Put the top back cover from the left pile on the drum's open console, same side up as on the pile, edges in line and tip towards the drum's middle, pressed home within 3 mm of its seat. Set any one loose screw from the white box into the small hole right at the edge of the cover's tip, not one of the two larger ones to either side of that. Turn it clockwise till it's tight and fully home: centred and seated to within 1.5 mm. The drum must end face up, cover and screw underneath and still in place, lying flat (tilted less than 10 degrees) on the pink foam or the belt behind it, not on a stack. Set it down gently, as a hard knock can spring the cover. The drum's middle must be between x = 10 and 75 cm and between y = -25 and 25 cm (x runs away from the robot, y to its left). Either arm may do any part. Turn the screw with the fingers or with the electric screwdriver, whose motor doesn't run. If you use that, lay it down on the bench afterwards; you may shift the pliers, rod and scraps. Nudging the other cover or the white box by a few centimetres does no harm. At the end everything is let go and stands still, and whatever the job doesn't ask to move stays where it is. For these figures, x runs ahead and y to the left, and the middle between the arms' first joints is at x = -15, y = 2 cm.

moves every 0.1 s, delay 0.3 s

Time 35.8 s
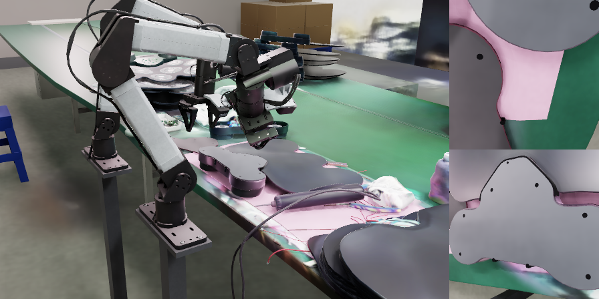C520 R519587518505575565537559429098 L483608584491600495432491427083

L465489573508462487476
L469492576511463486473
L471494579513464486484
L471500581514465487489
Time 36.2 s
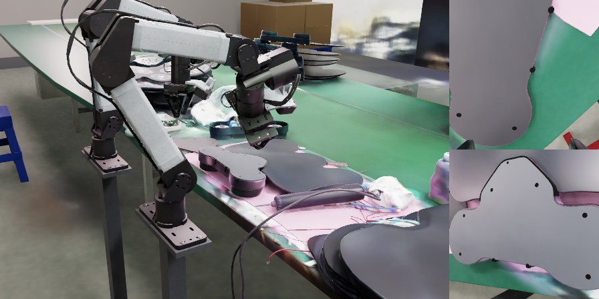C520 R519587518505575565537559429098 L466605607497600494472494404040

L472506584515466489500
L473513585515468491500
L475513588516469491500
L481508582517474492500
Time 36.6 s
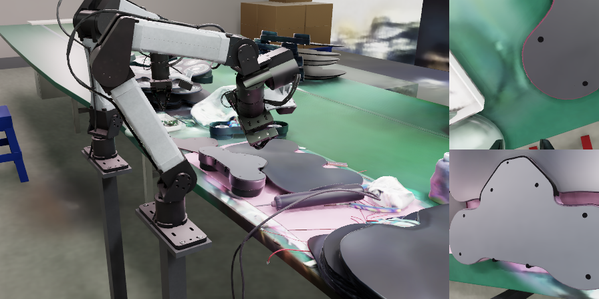C520 R519587518505575565537559429098 L451607628504600501513500401017

L486503578519478493500
L493505565518485494500
L496509555516490495500
L498509547514494496500
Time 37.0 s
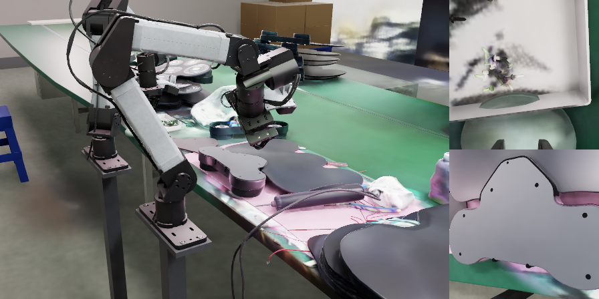C520 R519587518505575565537559429098 L440617646504600505544502410017

L500508541513497496500
L502500534512498496500
L504493529512499497500
L505490525511499497500
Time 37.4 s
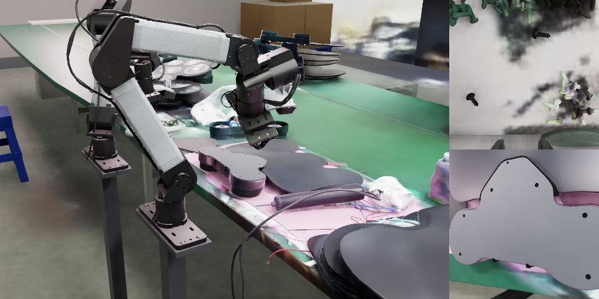C520 R519587518505575565537559429098 L436624655505599509552505415017

L505489522510500497500
L504490521509500497500
L504490520509500497500
L504490518508500497500
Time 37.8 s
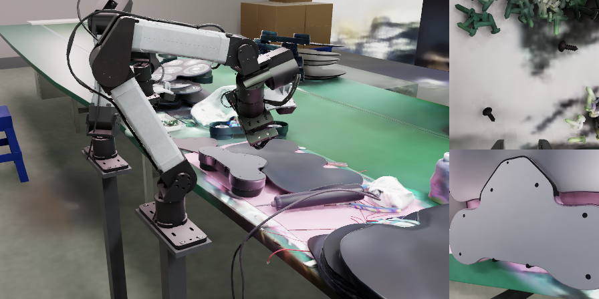C520 R519587518505575565537559429098 L436626658505599511553507415017

L504491515506500498500
L503492511505500498500
L503492508504500498500
L502494505
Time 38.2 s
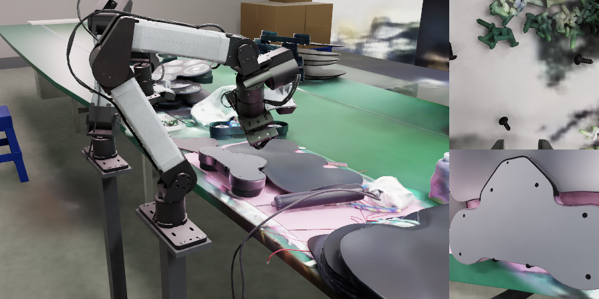C520 R519587518505575565537559429098 L436626661506599516553510416017

L501495502
L501495501
L501496501
L501496500
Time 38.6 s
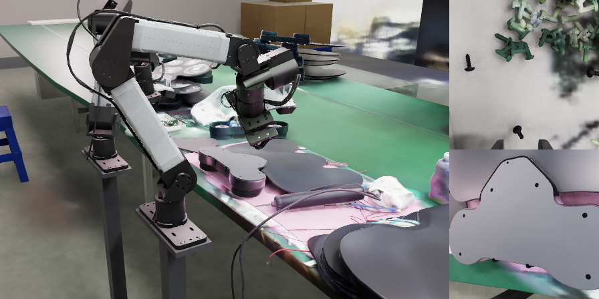C520 R519587518505575565537559429098 L437625663508598518553512416017

L500496500
L500497500
L500497500
L500497500
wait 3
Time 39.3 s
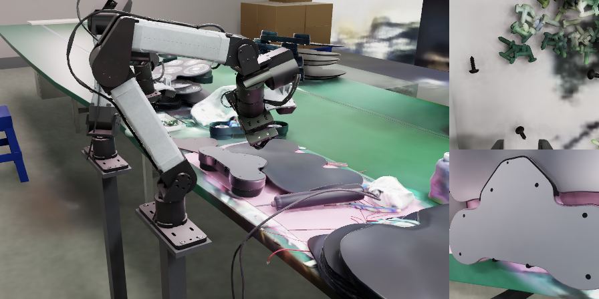C520 R519587518505575565537559429098 L437624663508598519553512416017

hold
L498506501
L496510502
L496510502
L497513502
L499517501
